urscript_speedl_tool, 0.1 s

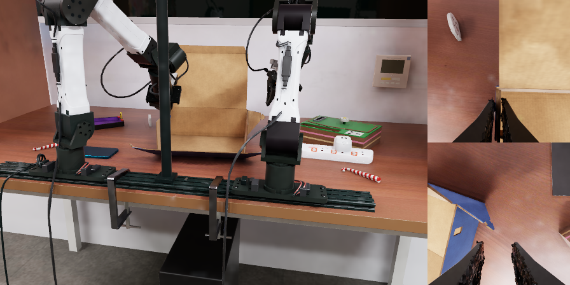R 189 240 1147, -33 90 26, 93 28 23, 26. L -148 272 1174, 4 77 64, 100 2 -8, 5. Camera 367, 0 31 95, 100 -1 0

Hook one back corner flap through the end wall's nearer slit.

speedl(in_tool([-0.015, 0.010, 0.011, -0.03, 0.01, -0.71]), a=5) # right
rq_move(179) # right
speedl(in_tool([0.001, -0.003, 0.000, 0.00, 0.00, 0.00]), a=5) # left
rq_move(250) # left
